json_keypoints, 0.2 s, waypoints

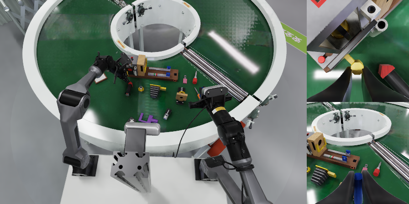R 253 -227 292, 91 22 -36, 25 -97 4, 11. L 478 142 71, 35 -26 -90, -75 -65 -10, 14. Camera -145 -39 921, 47 1 -88, 4 -100 1
{"right": {"points": [144.4, -254.0, 335.3, 249.3, -212.2, 291.7, 257.1, -242.6, 292.8]}, "left": {"points": [436.9, 173.3, 179.0, 465.8, 131.0, 69.2, 491.0, 153.0, 72.5]}}

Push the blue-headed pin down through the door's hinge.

{"right": {"points": [144.4, -254.0, 335.3, 250.7, -217.7, 291.8, 255.7, -237.1, 292.5]}, "left": {"points": [437.5, 173.2, 177.0, 471.8, 135.4, 67.9, 486.7, 148.6, 69.9]}}
